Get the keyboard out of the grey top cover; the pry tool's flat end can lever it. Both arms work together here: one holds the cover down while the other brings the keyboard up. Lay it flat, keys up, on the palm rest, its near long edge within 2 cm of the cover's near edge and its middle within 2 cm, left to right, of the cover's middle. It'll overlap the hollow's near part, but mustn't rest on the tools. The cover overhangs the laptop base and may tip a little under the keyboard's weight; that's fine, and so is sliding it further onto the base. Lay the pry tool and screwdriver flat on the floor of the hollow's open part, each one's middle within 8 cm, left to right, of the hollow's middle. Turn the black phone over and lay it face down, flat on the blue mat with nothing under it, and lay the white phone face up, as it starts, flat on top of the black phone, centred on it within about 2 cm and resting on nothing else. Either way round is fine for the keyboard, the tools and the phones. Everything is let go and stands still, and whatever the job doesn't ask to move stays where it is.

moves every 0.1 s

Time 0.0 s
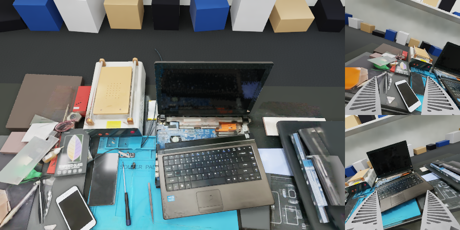C561 R540646244505539592595525484118e530607082 L407648248506533594593463507118e379597089

R499502505500498499500 L509504504499501501500
R498503510501495498500 L517508508499502502500
R495507522502489496500 L527511514498503504487
R493510532503485495500 L532514517498503504487
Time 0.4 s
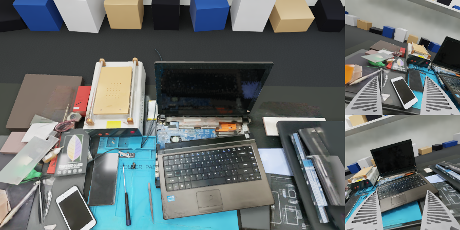C561 R539648250498538592597522494118e537613088 L416653250507536593594466506108e378606096

R490512542505481493500 L541515522498504505481
R489513548505478492500 L545518525497504506489
R491513551505477491500e558530562 L546516528498505507482e505556561
R491512551505476491500 L546515530498505507489e513551561
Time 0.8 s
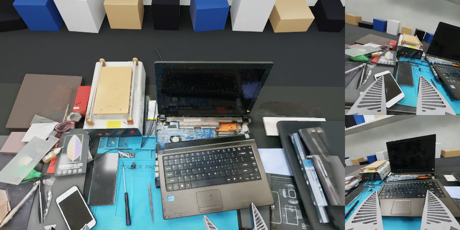C561 R535655267473535590596512525118e557626108 L435662257510542590596473502082e381627115

R493509549503477490500 L545516530498505507482
R495509547501477489500 L545515530498504507489
R496510542498478488500 L545516529498504507482
R500509539496479487500 L546516530498504506489e546527543
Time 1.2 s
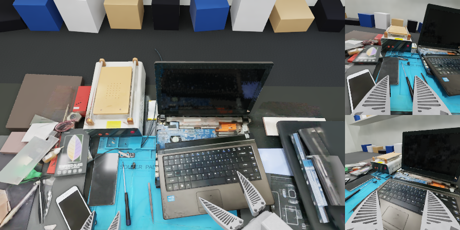C561 R532661283450542576584500554118e575627136 L454671267512547587598482496057e392641136

R503506533493481485500 L545517529498504506482e550521538
R508504530491483484500 L550519526497504505489
R510501525489485484500 L544516524497504505486
R513497525489486484500 L537513523497503504492
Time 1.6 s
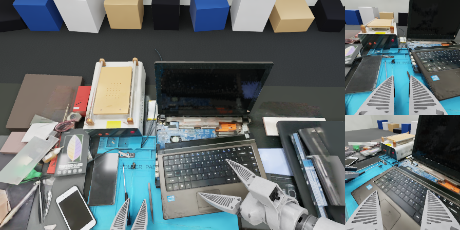C561 R532669290444564552567498574118e586617163 L472679275514552584599489491035e408647150

R512488521496493490500e505480544 L519506514499501502490e518502520
R511482523498495492500 L515503510500501502495e513501514
R505496508497496495500e498492524 L509503506e504500512
R505491514496495494500 L513504508499501501500
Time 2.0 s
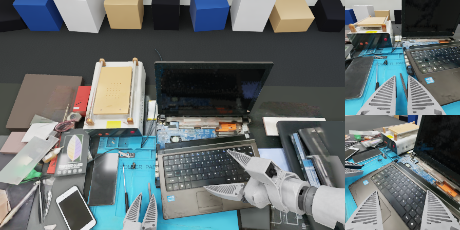C561 R535668294447573543559496580118e587611178 L478681279513554583599492489027e413648156

R504499509495494493500 L508502506
R502490513498496495500 L505500503
R501492509
R500497503
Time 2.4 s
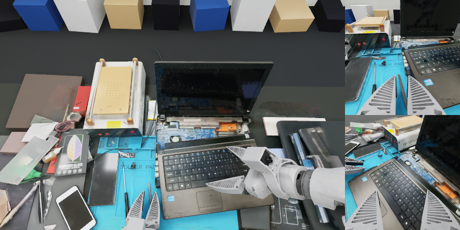C561 R536666298449577538555496583118e585609186 L479681280513554583599492489027e414648158

hold
R501502499
R501502499
hold
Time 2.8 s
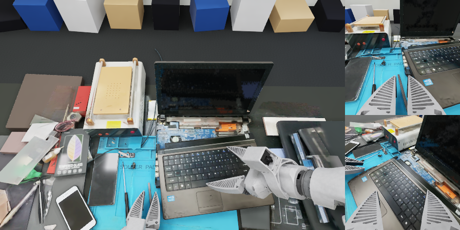C561 R536666297449577538555496583118e585609186 L479682280514554583599492489027e414648158

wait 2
L500506498500500501490
L499512496500500501490
L498514497501500500493
L497515498
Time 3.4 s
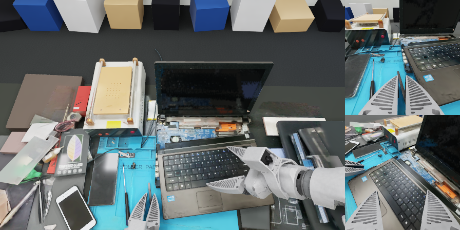C561 R536666297449577538555496583118e585609186 L480685279514554583599492489017e413648157

L498512499e499500494
L498508500e502500496
L499506500
L498505500
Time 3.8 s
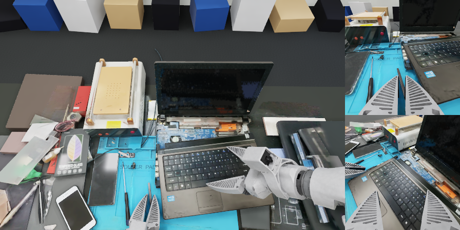C561 R536666297449577538555496583118e585609186 L480688279514553583599492489015e412648156

L498505500500499501485
L498504499499500501485
L500504498499500500494
L499504498
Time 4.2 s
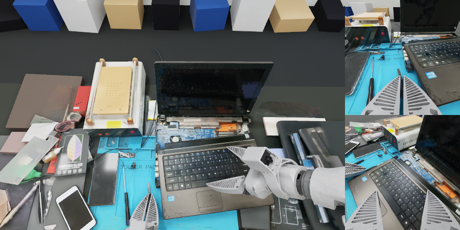C561 R536666297449577538555496583118e585609186 L479688279513553584599492489004e412648156

L499504498
L499504498
L499504498
L499504498
L499504498
L499504498
L499504498
L499504498
L499504498
L499504498
L499504498
L499504498
L499500498
L499497498499501500497
L500498498499508500497
L499498500500513500497
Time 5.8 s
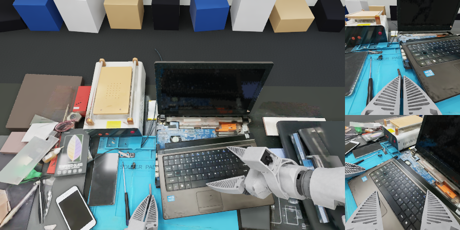C561 R536666297449578538555496583118e585609186 L480688278519555582598491483003e409647156

L496499501501516501497e463496507
L497499500500517501497
L497500500500514501497
L497499501501510501497
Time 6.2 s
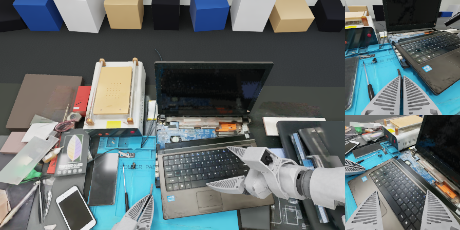C561 R536666297449578538555496583118e585609186 L479688279534555576593491464003e396645159

L498499501501505501514
L498499501500502501512
L499499500500496500510
L500499499500492500500
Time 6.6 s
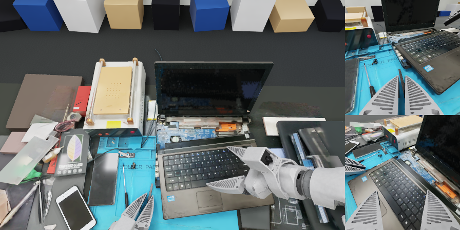C561 R536666297449578538555496583118e585609186 L478688279534555576593493464013e396645160

L501500497500487499500
L499499497500482499500
L501501496500486499500
L502502497500492499500
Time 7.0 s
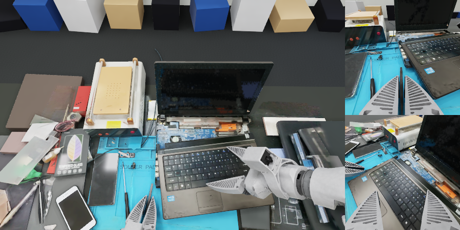C561 R536666297449578538555496583118e585609186 L479688278520555581598492481013e407647155

L499504500500496500500
L499505500
L499504499500500500487
L500500500
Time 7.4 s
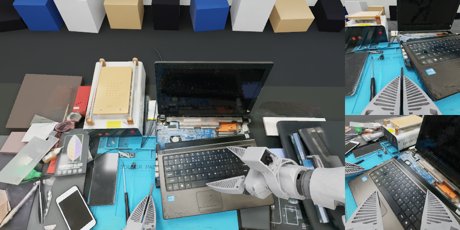C561 R536666297449578538555496583118e585609186 L478688278518554582598492484002e409647155

L500500500500500500511
L500501499500500500512
L500501499500500500510
hold
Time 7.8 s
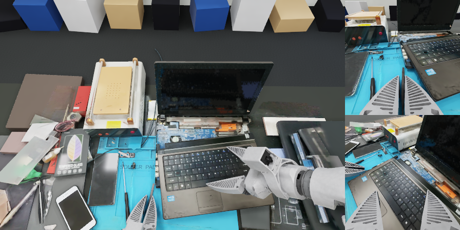C561 R536666297449578538555496583118e585609186 L479688278518554582598492484011e409647155

hold
hold
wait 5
L500501500500500500488
L500501500500500500488
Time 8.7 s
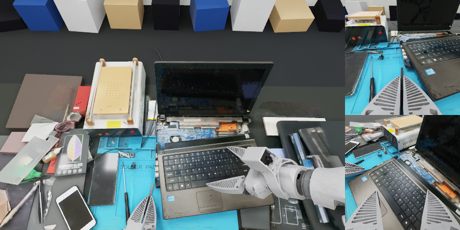C561 R536666297449578538555496583118e585609186 L479688278518554582598492484002e409647155

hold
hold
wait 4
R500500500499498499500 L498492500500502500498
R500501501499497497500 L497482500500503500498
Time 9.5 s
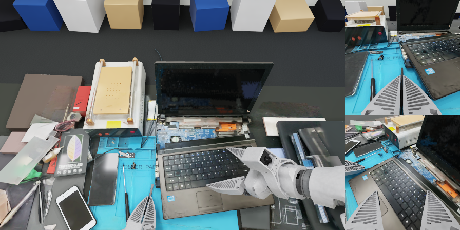C561 R536667297450579536554496584118e585609187 L478687277519555581598492482002e407647156

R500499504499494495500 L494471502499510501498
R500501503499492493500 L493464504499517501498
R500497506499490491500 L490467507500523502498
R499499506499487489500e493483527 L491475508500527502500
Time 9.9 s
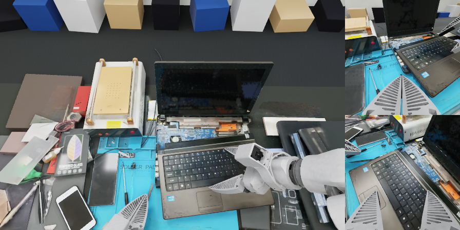C561 R537670296456586526543494590118e582607194 L476677278540557572590491457000e396644164

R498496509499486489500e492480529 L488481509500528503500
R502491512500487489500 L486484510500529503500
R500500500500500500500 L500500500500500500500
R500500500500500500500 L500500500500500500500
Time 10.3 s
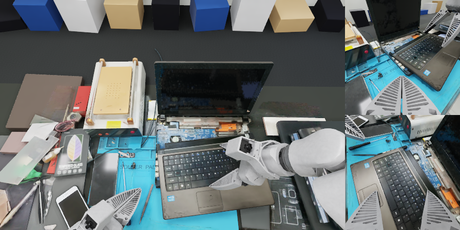C561 R537670298460589521533492594118e580602201 L475674280554559561578492438000e378635175

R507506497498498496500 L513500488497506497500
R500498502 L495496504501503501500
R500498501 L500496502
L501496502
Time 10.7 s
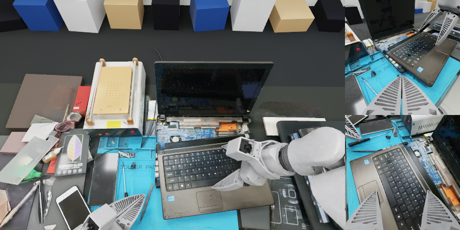C561 R537670298462590520532493594118e580602201 L475675278556559557576491436000e377635175

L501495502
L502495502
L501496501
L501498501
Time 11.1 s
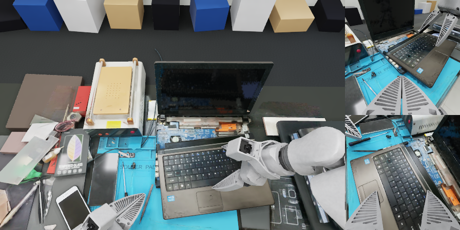C561 R538670298462590520532493595118e580602201 L476674279556559558576491435000e377634175

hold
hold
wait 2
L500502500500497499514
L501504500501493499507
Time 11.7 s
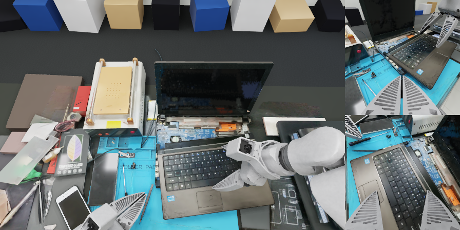C561 R538670298462590520531493595118e580602201 L476674279555558560577491437004e379636174

L501509499502487500513
L503513497502482499507e530520474
L504514496502480498515e532518472
L503515496502480498512
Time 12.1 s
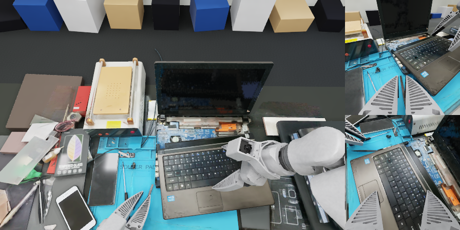C561 R538670298462590520531493595118e580602201 L477678279539555574590493458019e389642165

L502513496502485499511
L502510496501489499506
L499506499500494500500
L499503499
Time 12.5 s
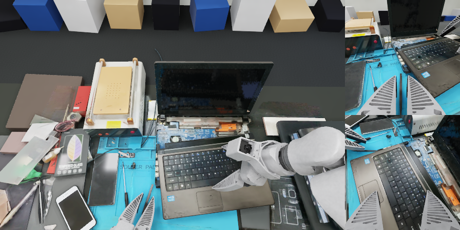C561 R538670298462590520531493595118e580602201 L478681278531553579595492469026e397645160

L497502500
L497502500
L497502499
L497502499
L497502500
L498501500
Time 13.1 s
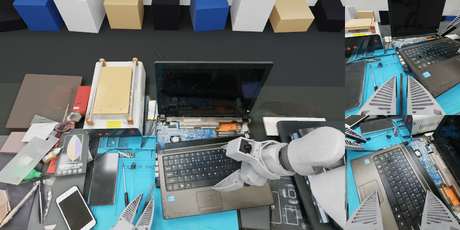C561 R538670298462590520531493595118e580602201 L477681278530553579595492469026e397645159

hold
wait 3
L499507499500500500494
L499513497499500500494
L500516497499500500492
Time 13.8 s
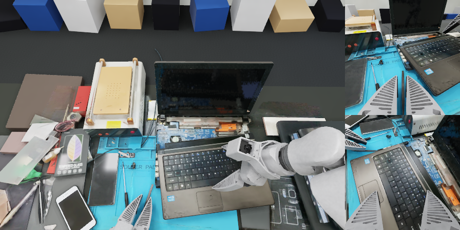C561 R538670298462590520531493595118e580602201 L476684277529554579595493470019e396645159

L501515497
L501511498
L502508499
L502506500
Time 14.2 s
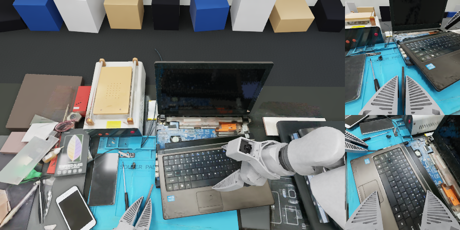C561 R538670298462590520531493595118e580602201 L476688277529554579595493470016e395645158

L502505499
L502504499
L502505499
L502506498499501500484
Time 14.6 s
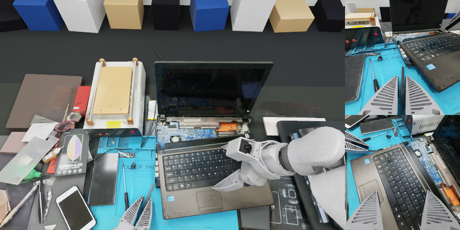C561 R538670298462590520531493595118e580602201 L476688277529553579595492470010e395645158

L501506498499501500484
L501504497
L501504497
L501504497
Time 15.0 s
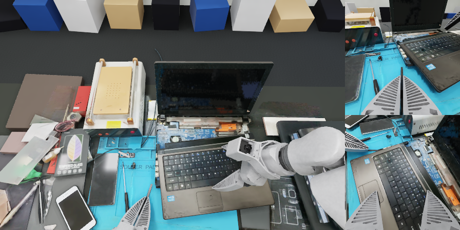C561 R538670298462590520531493595118e580602201 L476688278529553579595492470002e395645158

L501504497
L501504497
L501504497
L501504497
L501504497
L501504497
L501504497
L501504497
L501504497
L501503497
L501501497
L500500497
L501498498
L501498498
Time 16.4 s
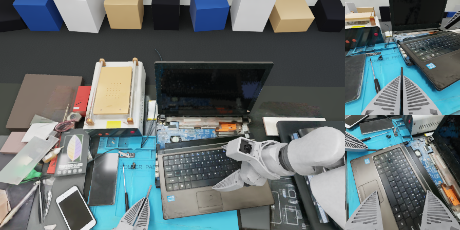C561 R538670298462590520531493595118e580602201 L476688277529554579595493470002e395645158

L502497499
L502497500
L502498500
L502499500
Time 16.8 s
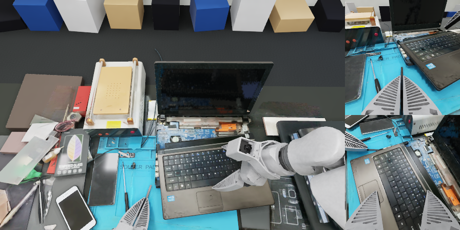C561 R538670298462590520531493595118e580602201 L476688277529554579595493470002e395645158

L502499499
L502499499
hold
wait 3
L500491500
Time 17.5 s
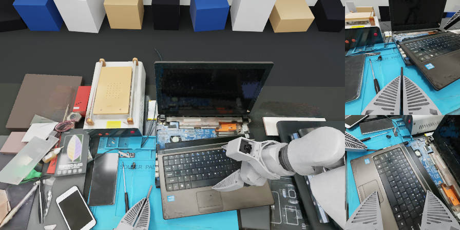C561 R538670298462590520531493595118e580602202 L476687276530554579595492470002e395645158

R500500501500499499500 L499482500500501500498
R500501501500497497500 L498475501500505500498
R499500502500496497500e501487507 L497471503500508501498
R498500503499494496500e500483511 L496475505499516502498
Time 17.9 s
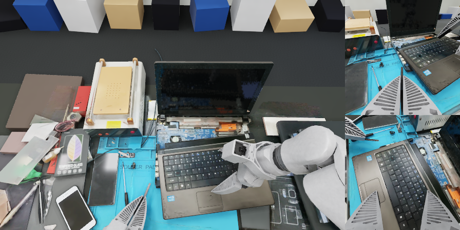C561 R537673297465592516526494596118e579600203 L475678277537555575592492461002e391643162

R503492510501493494500 L496480506499522502498
R500492510501492493500 L492485508499524503498
R498497506500491492500 L492489508499524503498e437450544
R497498505499490492500e490484517 L489491511499523505498e441440547
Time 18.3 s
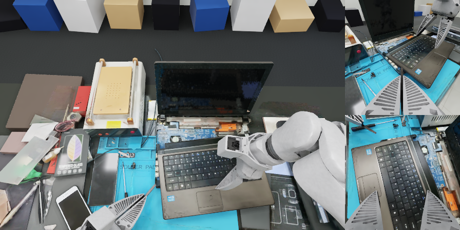C561 R538673299473596511514493599118e576596209 L476673278559558556573490433002e372630177

R497498505499490493500e491481517 L486491515500522506498
R498491512501491493500 L490489516498521508498
R498494510500491492500 L492488518497520511498
R497497507499491492500 L494484522498517514498
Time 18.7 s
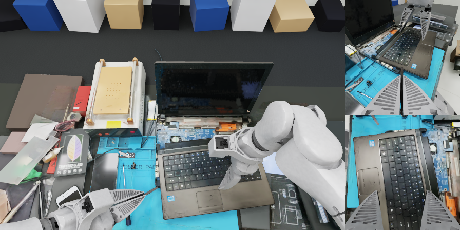C561 R539673300483598506501494600118e572590215 L475672280566568532550492414002e364608198

R497494509500491493500 L497481523498514516498e513444563
R496496507500492494500 L503479522497511517498e526444564
R497498506500493495500 L506476524498509518498
R497500504500494497500 L510477521498507519498
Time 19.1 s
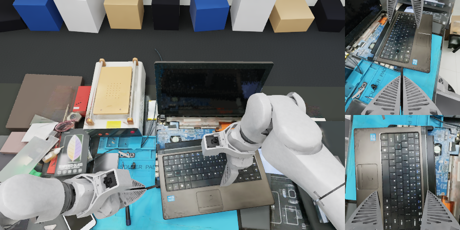C561 R538673303491600504490495599118e568585220 L476669284550585516536496407002e376587221

R497501503500496497500 L512478519498506519498
R499503501e497488505 L514478519498506519498
R499503501e499487504 L513476525499506520498
R499498507 L516482518498506519498
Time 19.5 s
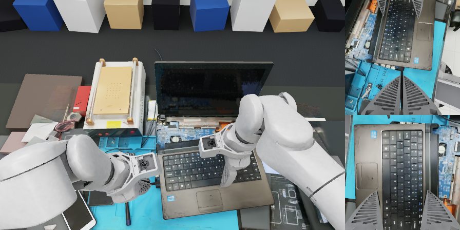C561 R538675302494600503487496599118e567582222 L479666288525597506529498404002e402562235

R498501504 L516487517499506518498
R499505501 L514497512500505512498e572465494
R499505500e499491502 L512503510501504508498e553481491
R499504499e500491502 L507500509501502504498
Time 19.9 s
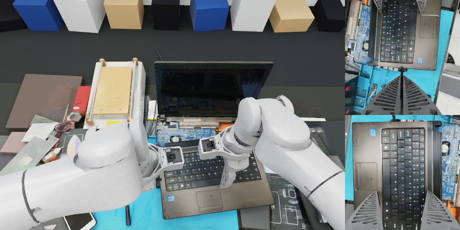C561 R538677302494600502487497599118e567581222 L482666291509599503524501403002e427550234

R499495506 L505498504
R498497504 L500498503
R498499502 L499499503
R498499502 L499499503
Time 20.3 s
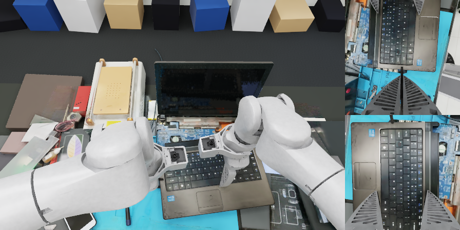C561 R538677303494600503487496599118e567580222 L483666291509600503524501403002e429549233

R499499501 L498499503
L499500502
hold
hold
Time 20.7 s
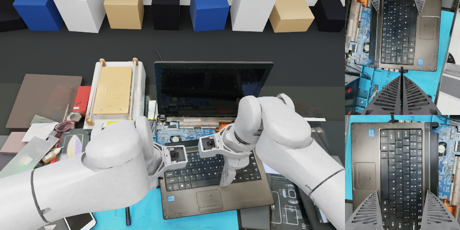C561 R538677303494600503487496599118e567580222 L483666292509600503523501403002e429549233

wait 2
R499502500
R499505500499499500500
R499506499 L501501500
R499505498e499494501 L502502500
R500504497e501491501 L503503500
